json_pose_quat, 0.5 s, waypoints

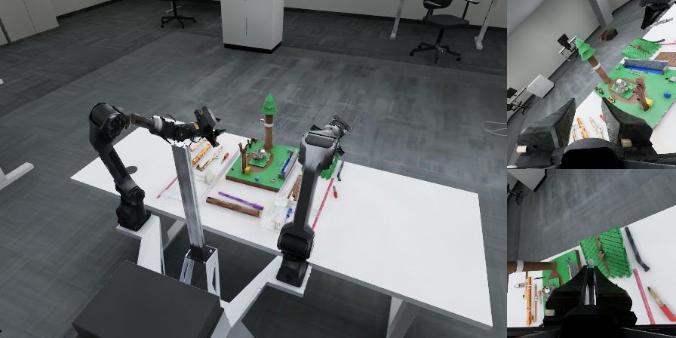R 539 -245 148, 59 29 -76, -19 -86 -48, 10. L 389 146 234, 90 -28 -32, -43 -70 -58, 43. Camera -614 -423 926, 72 31 -62, 38 -92 -1
{"right": {"position": [0.539, -0.245, 0.148], "rotation": [0.207, -0.922, 0.168, -0.282], "gripper": 0.010}, "left": {"position": [0.389, 0.146, 0.234], "rotation": [0.102, -0.721, 0.377, -0.573], "gripper": 0.043}}

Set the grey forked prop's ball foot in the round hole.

{"right": {"position": [0.412, -0.121, 0.183], "rotation": [0.377, -0.859, 0.333, -0.095], "gripper": 0.000}, "left": {"position": [0.317, 0.000, 0.221], "rotation": [-0.046, -0.516, 0.551, -0.655], "gripper": 0.032}}
